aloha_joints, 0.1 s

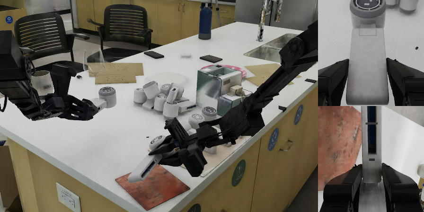R joints 23 38 14 -76 -37 -45, 461 31 80, 33 77 -54, 22 49 84, 21. L joints 4 45 -9 74 -37 -52, 655 210 139, 77 -54 -35, -58 -81 -3, 44. Camera -285 107 577, 90 -10 -42, -11 -99 0
[0.065, 0.791, -0.153, 1.285, -0.648, -0.914, 0.70, 0.397, 0.655, 0.241, -1.328, -0.645, -0.792, 0.34]

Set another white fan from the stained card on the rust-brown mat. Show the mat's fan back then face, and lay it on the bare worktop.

[-0.085, 0.888, -0.289, 1.323, -0.496, -1.030, 0.00, 0.397, 0.655, 0.241, -1.328, -0.645, -0.792, 0.00]
